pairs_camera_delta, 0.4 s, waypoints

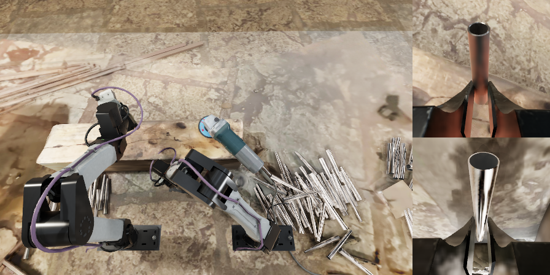R -61 228 930, 7 38 92, 22 -91 36, 15. L -306 -79 816, -20 -56 81, 92 -39 -4, 18. Camera 808, -1 -42 -91

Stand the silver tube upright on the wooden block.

R: position x=+7 y=+17 z=+9 rotation rx=-3.5 ry=+1.0 rz=-0.3 grip=+17 | L: position x=-17 y=-23 z=-26 rotation rx=+18.0 ry=-10.8 rz=+14.8 grip=-18
